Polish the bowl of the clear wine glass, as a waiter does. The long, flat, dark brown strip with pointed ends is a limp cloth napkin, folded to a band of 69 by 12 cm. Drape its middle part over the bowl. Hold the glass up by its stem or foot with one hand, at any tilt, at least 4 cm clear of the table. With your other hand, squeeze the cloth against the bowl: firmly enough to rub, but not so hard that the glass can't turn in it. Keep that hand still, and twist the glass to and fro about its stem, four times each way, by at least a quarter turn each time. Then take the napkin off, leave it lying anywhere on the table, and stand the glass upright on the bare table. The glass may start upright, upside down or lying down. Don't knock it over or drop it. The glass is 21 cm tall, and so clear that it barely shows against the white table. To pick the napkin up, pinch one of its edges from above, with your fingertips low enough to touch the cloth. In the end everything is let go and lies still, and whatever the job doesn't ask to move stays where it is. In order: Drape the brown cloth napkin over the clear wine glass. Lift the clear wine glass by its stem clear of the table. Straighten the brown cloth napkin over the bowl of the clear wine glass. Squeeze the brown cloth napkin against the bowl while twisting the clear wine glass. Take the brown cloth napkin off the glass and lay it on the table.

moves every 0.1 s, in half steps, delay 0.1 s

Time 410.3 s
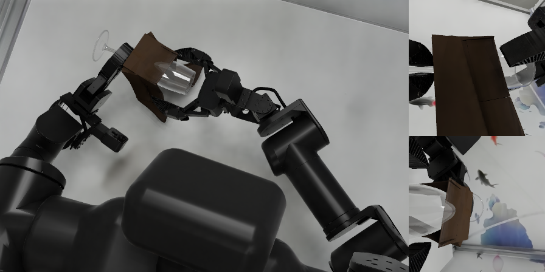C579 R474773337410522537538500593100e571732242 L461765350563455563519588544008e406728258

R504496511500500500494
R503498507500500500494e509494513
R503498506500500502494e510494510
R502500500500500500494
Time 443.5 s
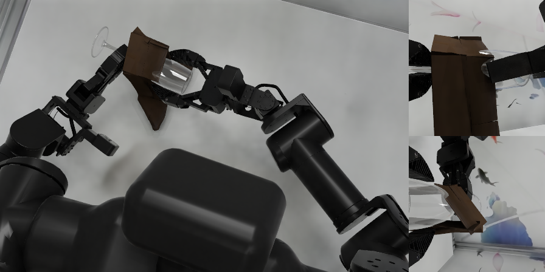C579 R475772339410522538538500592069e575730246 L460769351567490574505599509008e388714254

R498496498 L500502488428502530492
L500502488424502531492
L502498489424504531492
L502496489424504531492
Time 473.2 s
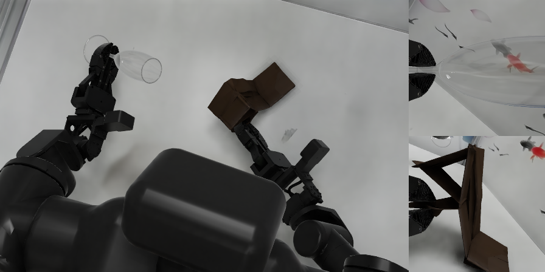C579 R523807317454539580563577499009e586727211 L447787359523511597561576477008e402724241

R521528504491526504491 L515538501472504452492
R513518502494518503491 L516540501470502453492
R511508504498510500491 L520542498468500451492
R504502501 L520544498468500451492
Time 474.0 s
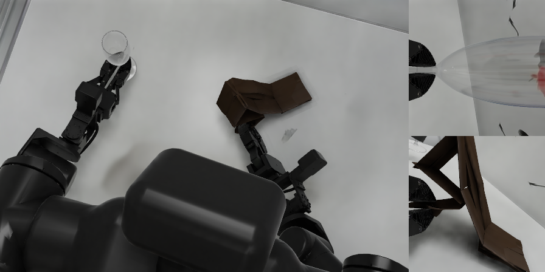C579 R526812317467543584559579483009e580729208 L453804358539531587590507457008e407728245

R503500504 L504508501494500491492
L504502501
L504498501
L504498501
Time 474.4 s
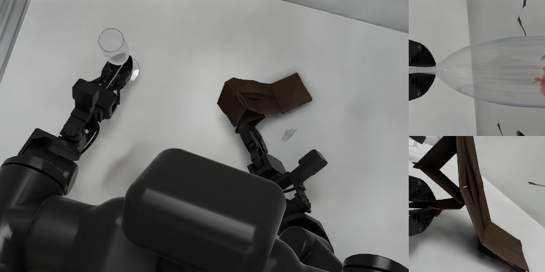C579 R526813318467543584559579483009e579729208 L454806358540532586590501457008e408729246

L504498501
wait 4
L500508500
R500502500 L500514500
R500506500 L500524500
R500508500 L502532500
R500508500 L500530498
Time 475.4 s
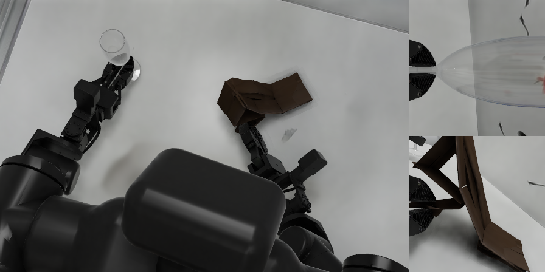C579 R526813318467543584560579483009e579729209 L454809358541532586590500457008e411730247

R500508500 L498522498
R500506500 L498516500
R500504498 L500514500
L500512500
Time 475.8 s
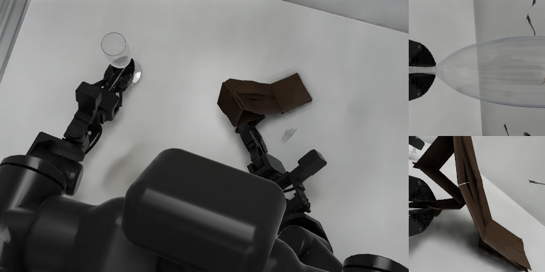C579 R526814318467543584560579483009e578730209 L454813358541532586590500457008e414732250

L500508498
L500504498
L502504498
L502504498
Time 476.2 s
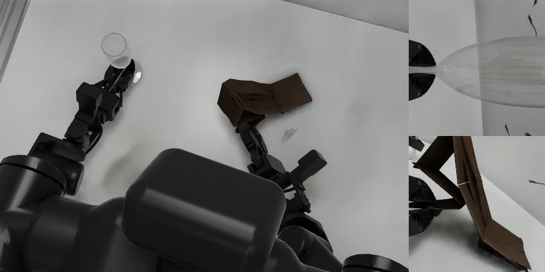C579 R526814318467543584560579483009e578730209 L454814359541532586590500457008e416732251

L500504498
L499504496
L499504496
L500504498
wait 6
R500502500500500500521 L500502498498500500534
R500500500500500500521 L500502498498500500534
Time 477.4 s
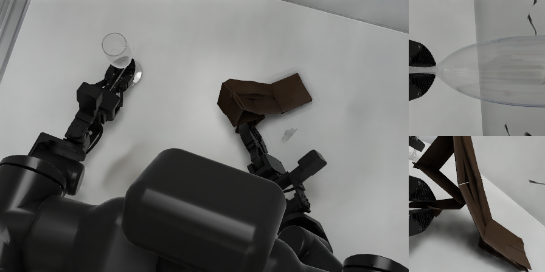C579 R526815318467543584560579483010e578730209 L454814358541532586590500457010e416732251

R500500500500500500517 L500496500500500500529
R500500502500500500507 L499490506502498500512
L499494504
hold
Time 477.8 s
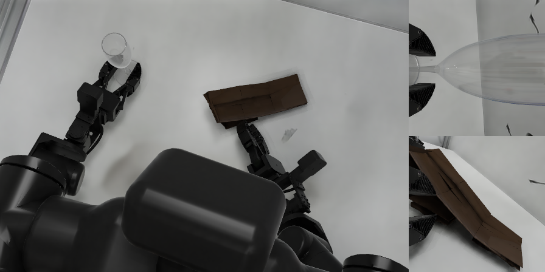C579 R526815318467543584560579483028e578730209 L454814358540533586590500457040e415732250

hold
hold
R503498493 L497496493
R506498487 L493494485
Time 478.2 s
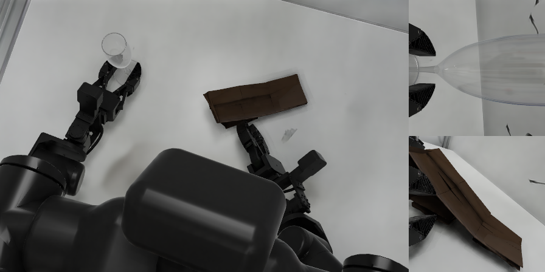C579 R526815318467543584560579483029e578730209 L454814358540532586591500458040e415732250

R512498469 L484490470500500500519
R516498458 L478484461500500500519
R522490445500500500507 L474476448500500500530
R525482438500500500507 L472468440500500500522
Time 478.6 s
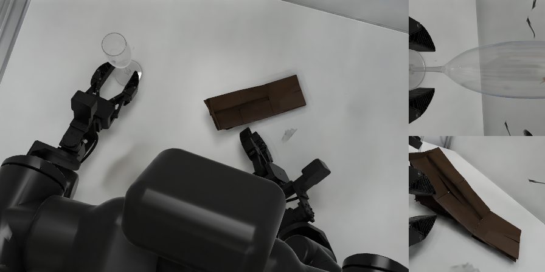C579 R529814311467542584560579484029e581727205 L451811352540532586591500457057e410729244

R523466441498500500532 L469460433498500500528
R518452446498500500529 L468456431498500500520
R515444462500500500540 L471458436500500500527
R509444472500500500540 L475462444500500500519
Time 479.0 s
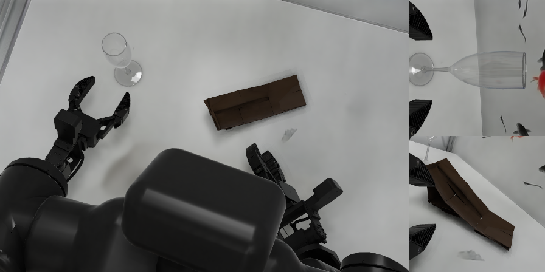C579 R533807301467543584560578483060e588721197 L445803339540533586591500458088e401721233

R505454485502500500539e517474474 L480472459500500500513
R504468489502500502526e510482480 L487480474500500500506
R503486493500500500513 L494490489
R502494498 L497494496
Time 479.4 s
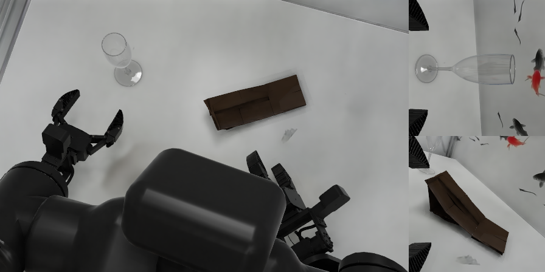C579 R534799297467543584559579483103e592716193 L442798332540533585591500458105e396715227

hold
hold
hold
hold
